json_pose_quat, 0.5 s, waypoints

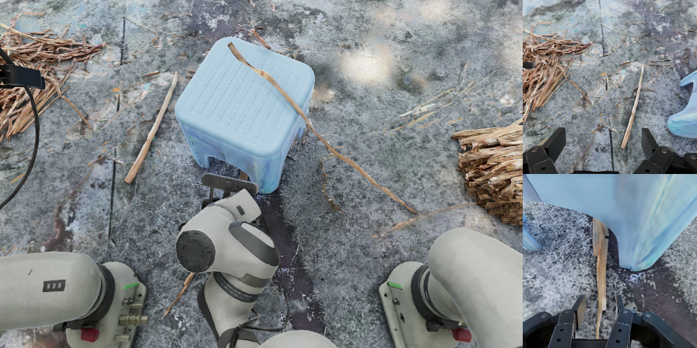R 218 69 50, 46 -12 -88, -24 -97 1, 40. L 350 435 395, 48 0 -88, 0 -100 0, 88. Camera 3 0 877, 34 0 -94, 0 -100 0
{"right": {"position": [0.218, 0.069, 0.050], "rotation": [0.034, 0.962, -0.116, 0.244], "gripper": 0.040}, "left": {"position": [0.350, 0.435, 0.395], "rotation": [0.001, -0.969, 0.002, -0.247], "gripper": 0.088}}

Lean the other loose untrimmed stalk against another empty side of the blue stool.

{"right": {"position": [0.225, 0.070, 0.022], "rotation": [0.032, 0.962, -0.114, 0.244]}}
